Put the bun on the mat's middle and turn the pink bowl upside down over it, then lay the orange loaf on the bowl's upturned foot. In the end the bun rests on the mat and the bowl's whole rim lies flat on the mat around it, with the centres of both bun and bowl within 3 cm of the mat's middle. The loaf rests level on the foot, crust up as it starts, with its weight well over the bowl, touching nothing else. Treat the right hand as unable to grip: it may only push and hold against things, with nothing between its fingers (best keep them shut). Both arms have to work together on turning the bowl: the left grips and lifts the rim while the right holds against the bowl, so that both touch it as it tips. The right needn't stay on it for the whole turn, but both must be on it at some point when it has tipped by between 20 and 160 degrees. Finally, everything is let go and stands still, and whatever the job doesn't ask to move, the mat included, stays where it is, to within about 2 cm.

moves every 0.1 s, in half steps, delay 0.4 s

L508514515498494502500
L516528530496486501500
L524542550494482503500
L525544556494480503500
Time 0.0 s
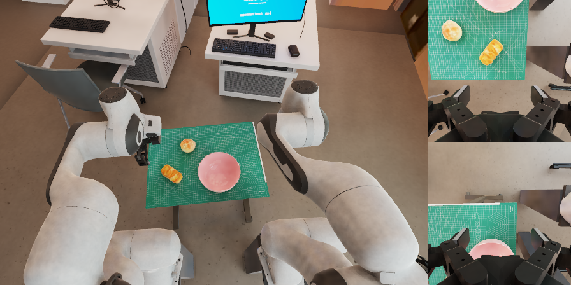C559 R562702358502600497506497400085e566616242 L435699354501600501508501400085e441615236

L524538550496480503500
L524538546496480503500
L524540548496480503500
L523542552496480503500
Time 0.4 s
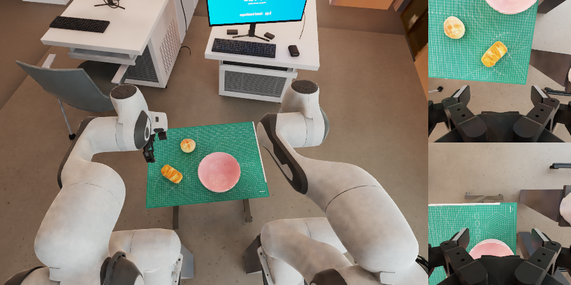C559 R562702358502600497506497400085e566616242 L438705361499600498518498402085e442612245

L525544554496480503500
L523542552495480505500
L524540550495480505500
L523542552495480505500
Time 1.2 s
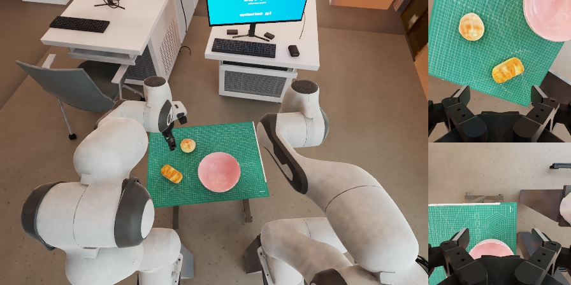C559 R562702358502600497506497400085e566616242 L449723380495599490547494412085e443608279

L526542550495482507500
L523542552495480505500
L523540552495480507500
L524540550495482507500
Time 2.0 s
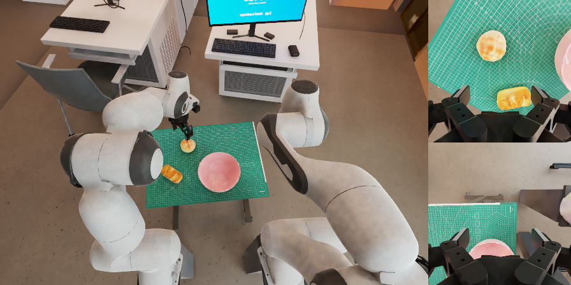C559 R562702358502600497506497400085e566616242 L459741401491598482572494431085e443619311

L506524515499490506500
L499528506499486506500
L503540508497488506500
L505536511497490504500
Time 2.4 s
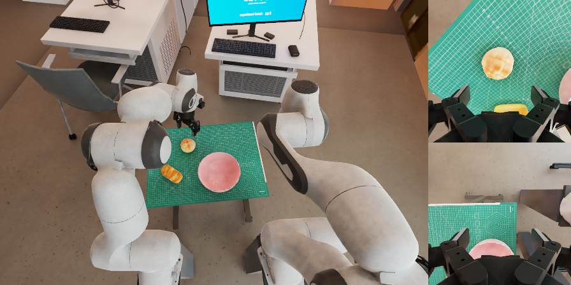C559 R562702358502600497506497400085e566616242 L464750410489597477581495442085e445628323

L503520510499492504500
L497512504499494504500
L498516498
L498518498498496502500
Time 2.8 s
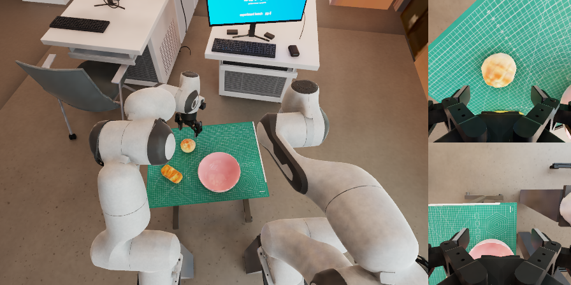C559 R562702358502600497506497400085e566616242 L465756412488596475586497449085e446632328

L498516500500494502500
L498516500
L500514498500498502500
L500508498
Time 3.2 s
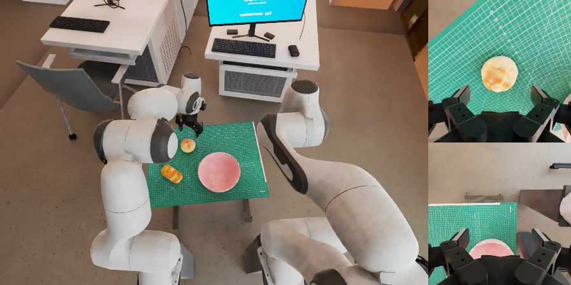C559 R562702358502600497506497400085e566616242 L465759412487596474588499452085e447634330

hold
hold
hold
hold
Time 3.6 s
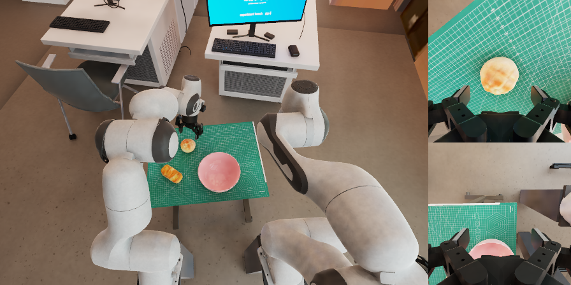C559 R562702358502600497506497400085e566616242 L464762411487595473589500455085e447635331

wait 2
L493524493
L489548488
L490560487
L493548489
L497530494
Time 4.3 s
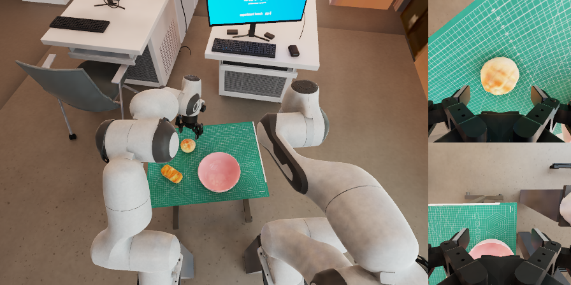C559 R562702358502600497506497400085e566616242 L464762411486595473589500455085e447636331

L497524496
L498520498
L498516498
L498512498
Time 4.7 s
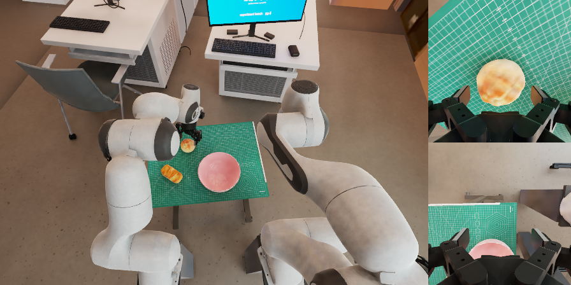C559 R562702358502600497506497400085e566616242 L462773408486595473589500455085e447639334

L499514496
L499516496
L498514498
L498510500
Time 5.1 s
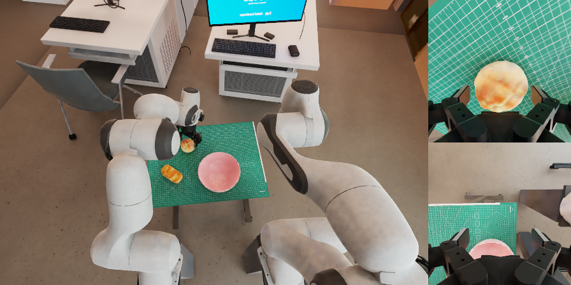C559 R562702358502600497506497400085e566616242 L462776408486595473589500455085e447640335

L500506500500500500460
L502504500500500500460
L502502500500500500460
L500504500500500500460
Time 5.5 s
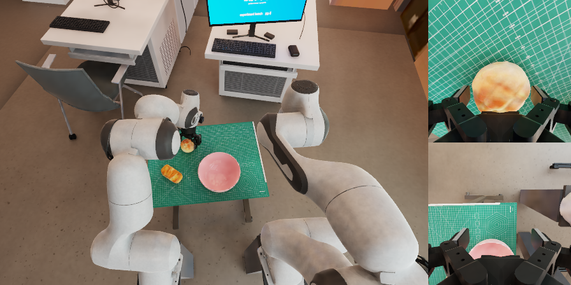C559 R562702358502600497506497400085e566616242 L461779407486595473589500455085e447641335

L500504500500500500460
L500504500500500500460
L500502500500500500460
hold
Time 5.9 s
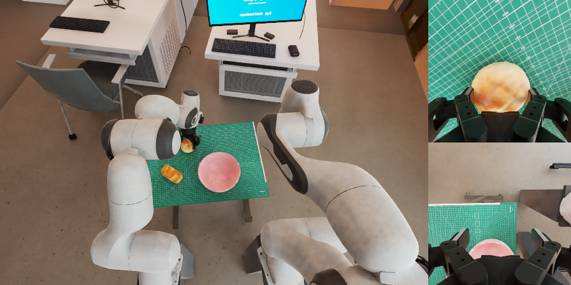C559 R562702358502600497506497400085e566616242 L461780407486595473589500455064e448641336

L508486501500490500490
L514468500500482500490
L532454488500474498490
L544450474500468500490
L553472455500468500490
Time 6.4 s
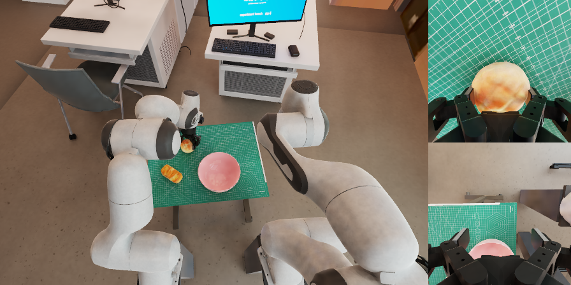C559 R562702358502600497506497400085e566616242 L461780407486595473590500456064e448641335

L551490448500472498490
L540500457500478498490
L529500468500480498490
L526498475500482498490
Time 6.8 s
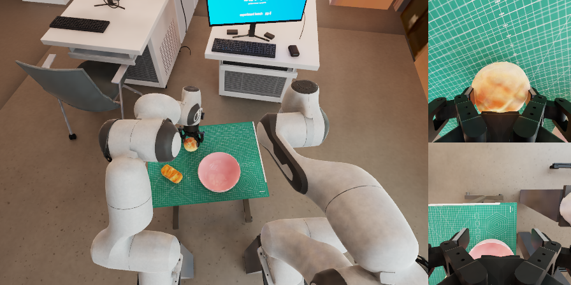C559 R562702358502600497506497400085e566616242 L468772404492595471597501475064e449637332

L526500475500486498490
L521500477500490500490
L518498484500490500490
L511498491500494498490
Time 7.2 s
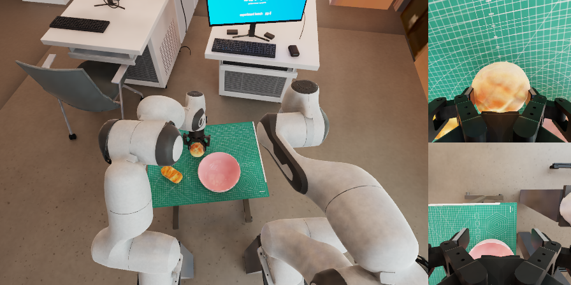C559 R562702358502600497506497400085e566616242 L476772395497595470600501492064e451633328

L507502493500496498490
L509504493500494498490
L511506491500492498490
L511508491500494498490
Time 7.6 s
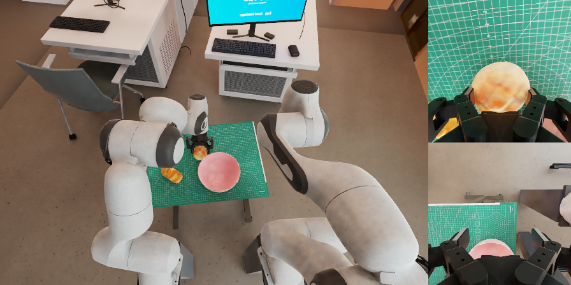C559 R562702358502600497506497400085e566616242 L480773392499595470600501499064e452632327

L509508493500494500490
L506504497
L506500501
hold
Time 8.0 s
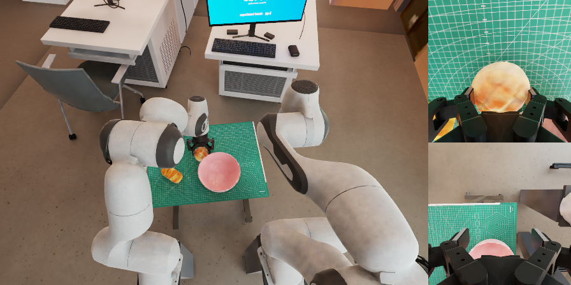C559 R562702358502600497506497400085e566616242 L481774390501595470600500504064e452632327

hold
hold
hold
L505508495
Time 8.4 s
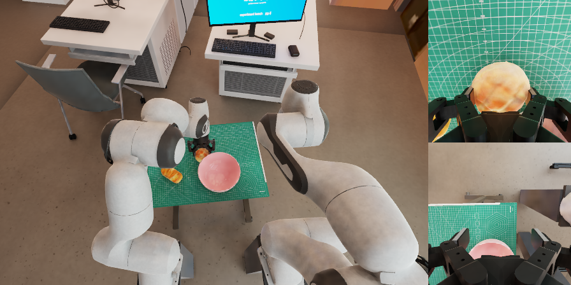C559 R562702358502600497506497400085e566616242 L482775389501595470600501506064e453633327

L506516489
L506522489
L505518493
L502508498
L502502498
L502500498500500500521
L500500498500500500521
L500500498500500498521
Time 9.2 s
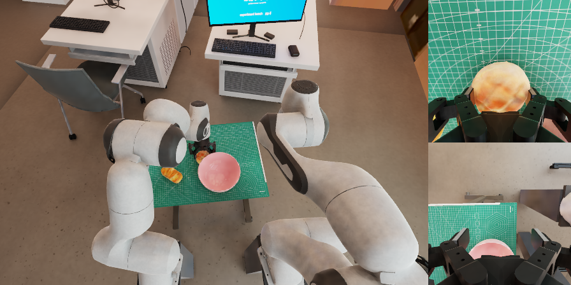C559 R562702358502600497506497400085e566616242 L483779388501595470600500506064e453634328

L500500500500500498514
hold
hold
R502508512499500508488 L501474506
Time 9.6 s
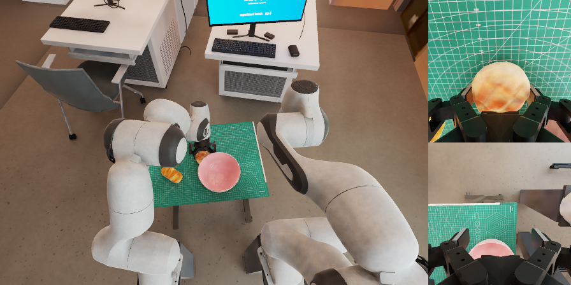C559 R562702358502600497506497400085e566616242 L483779388501595470600500506076e453634329

R507518523500500518488 L498452514
R509526538499498524471 L502430512502500502489
R509526540499498526479 L509428505503500504489
R503522539499498524481 L512436498503500504492
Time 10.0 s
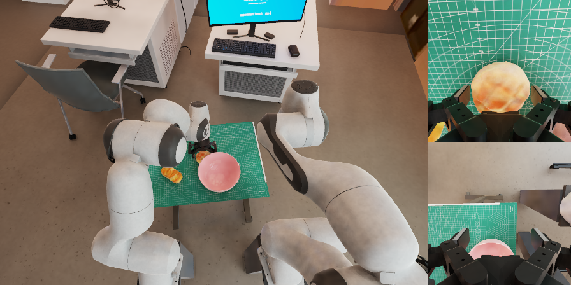C559 R562702358502600497506497400083e566615243 L483779388502595470600500506085e453633328

R503522537499500524469 L519440490505498507493
R503524537499500526479 L522442485507498507493
R501524540499498526480 L529442478509500507500
R503524541499498526468 L540458471509498507492
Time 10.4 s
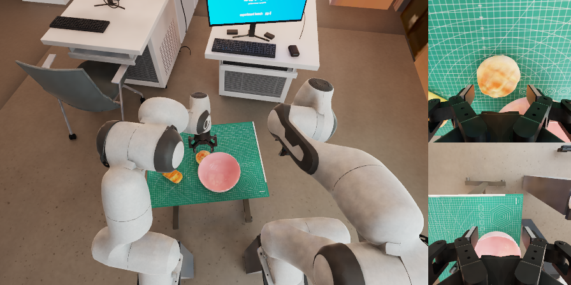C559 R564707364485599496507497400057e568612251 L485765390501596472600501506074e453628322

R499524540499498526477 L549476468509498509492
R499524538499498526479 L557488465509498509495
R499524538499498526479 L559490468509498507493
R497522538499500526488 L555488469509498505493
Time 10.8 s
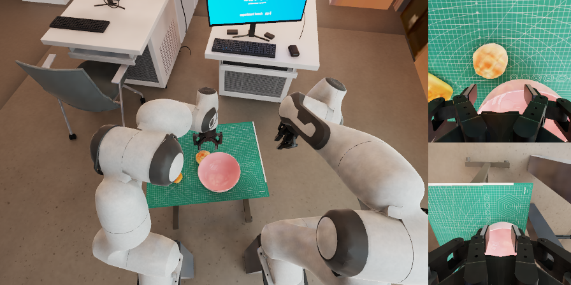C559 R564712371467594495508497400031e571609264 L491753387497597477600505507065e454621313

R497522538499500526491 L555494467509498507493
R499514524498498514500 L533500480505498505500
R497514526498498514500 L535498480505498505493
R490514529499498520500 L539494479505498505493
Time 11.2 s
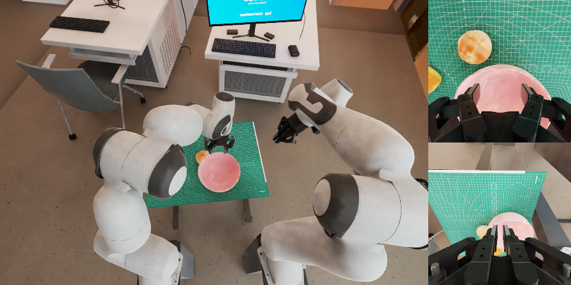C559 R564718379450586493510498400006e572608278 L503749380492598483599510509055e457619307

R495526538498500528499 L563492464509500507500
R502520527498500516499 L542494475505500505500
R494514527500498516499 L530494484505498505494
R488510529501498520499 L532494486505498505494
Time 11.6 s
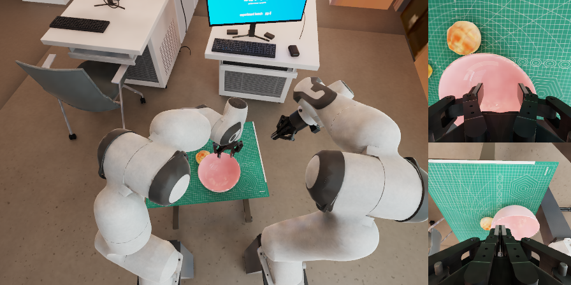C559 R563721384439579492511498401001e571609290 L512749375489599487599513511046e460618305

R493524533499500524499 L552494473507500505500
R501524524498500514499 L537498477505498505500
R495508524500500514499 L508508497
R491504523500500516499 L502512502502500502500
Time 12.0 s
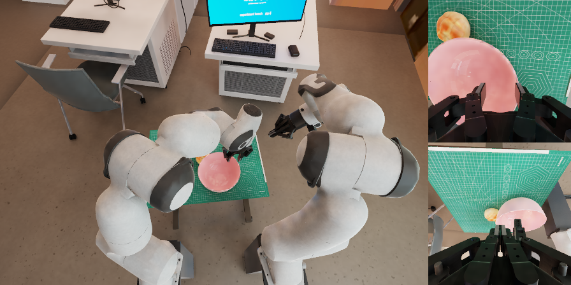C559 R561724390428569491511499401001e570612303 L521747369485599492598515512040e463618303

R495518524498498516499 L508514497504500503500
R497520520498498512499 L511510495
R493506519501500510499 L504508499
R499500510501500506499 L499506504
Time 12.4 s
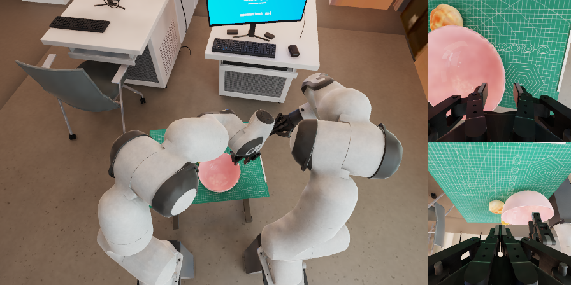C559 R560728395420560491511500401001e570617314 L527747365483598495598517513038e465618302

R501506508499500506499 L499504504
R496508512499500508499
R494508515499500510499
R496510514499498508499
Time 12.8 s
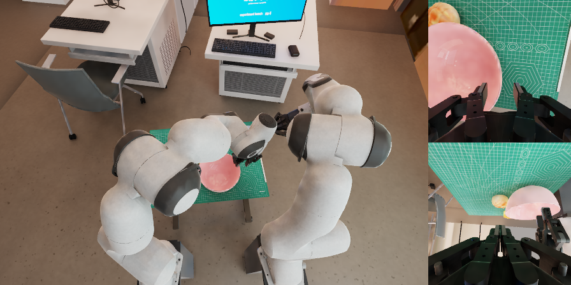C559 R559731398416553490512500401001e571622322 L529749364482598496597518514038e466619302

R499504508
R501500504
hold
hold
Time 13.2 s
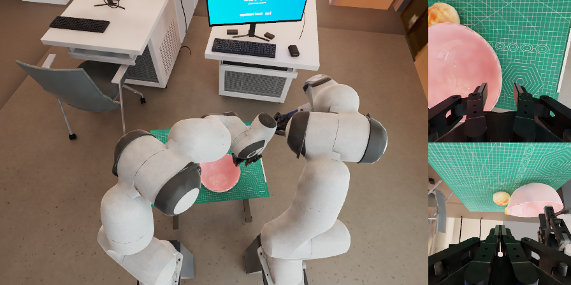C559 R558732400413548489512500401001e571624325 L529749364482598496597518514038e466619302

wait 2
L496518499502500500493
L492534501502500500493
L494530499
L496522501
L496516499
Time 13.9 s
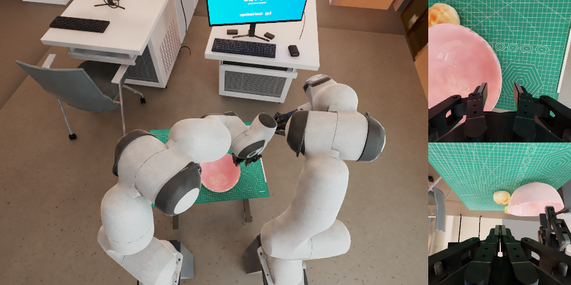C559 R558733401412547489513500401001e572625327 L529750365482598496597518514037e467619303

L494522499
L496524499
L498516500
L498512500
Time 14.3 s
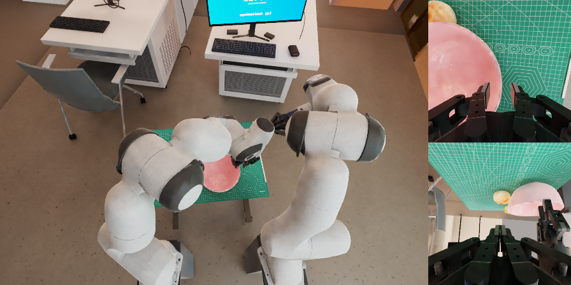C559 R558733401412547489513500401001e572625327 L528755365482598497597518514031e468621305

L496514497
L496514499
L498508500
L500504500500500500469
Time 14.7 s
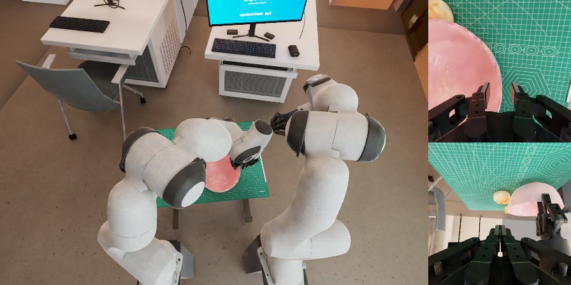C559 R558733401412547489513500401001e572625327 L527760365482598497597518514031e469622306

L498502500500500500469
L498502500500500500473
L500502500500500500483
L500500498500500500493
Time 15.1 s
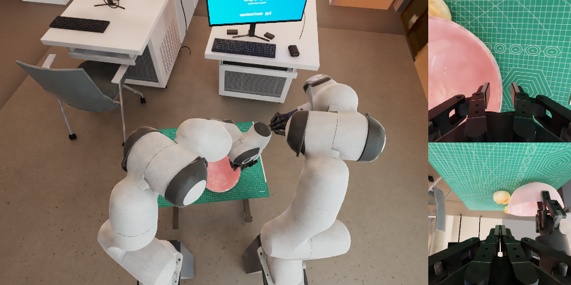C559 R558733401412547489513500401001e572625327 L526762365482598497597518514029e470623307

L498500500500500500495
L498498500500500500495
L498498500500500500495
L500478502500500498495
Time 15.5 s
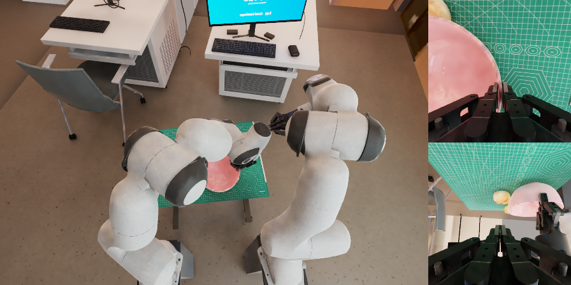C559 R558733401412547489513500401001e572625327 L526762365482598497597518514005e470623307

L502456502499500496495
L502434502498502482495
L502430502498504467495
L497440506499504460495
L495448505499504462495
L503454506499504462495
